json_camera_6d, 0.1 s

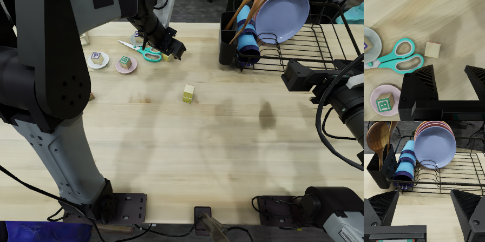R 304 -134 395, 0 -78 63, 100 0 0, 92. L -45 -239 592, 26 1 97, 82 53 -22, 60. Camera 526, 0 -41 -91
{"right": {"position": [0.304, -0.134, 0.395], "rotation": [0.006, -0.628, -0.778, 1.000, 0.005, 0.004], "gripper": 0.092}, "left": {"position": [-0.045, -0.239, 0.592], "rotation": [0.519, -0.845, -0.126, 0.815, 0.534, -0.223], "gripper": 0.060}}

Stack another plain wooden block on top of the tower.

{"right": {"position": [0.304, -0.134, 0.395], "rotation": [0.006, -0.626, -0.779, 1.000, 0.005, 0.003], "gripper": 0.092}, "left": {"position": [-0.048, -0.248, 0.600], "rotation": [0.583, -0.798, -0.151, 0.751, 0.601, -0.275], "gripper": 0.060}}
